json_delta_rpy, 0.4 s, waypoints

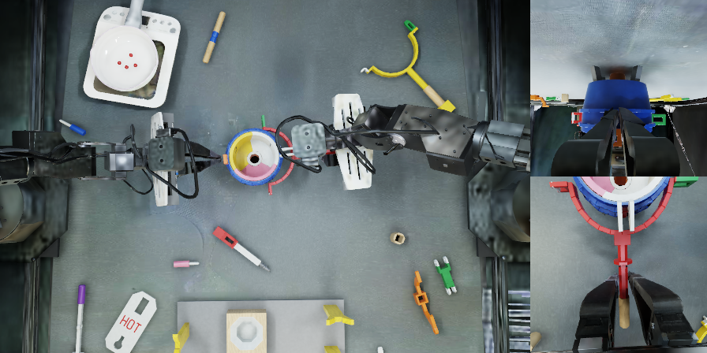R 96 -102 52, -4 38 -93, 99 10 0, 10. L 82 92 63, 6 -86 -50, 100 8 -1, 0. Camera 0 7 849, 7 0 -100, 0 -100 0

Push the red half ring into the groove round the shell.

{"right": {"position": {"x": 1.6, "y": 7.4, "z": -8.0}, "rotation": {"roll": 4.9, "pitch": 0.9, "yaw": -1.3}, "grip": 0.00}, "left": {"position": {"x": 0.3, "y": -0.1, "z": 0.3}}}
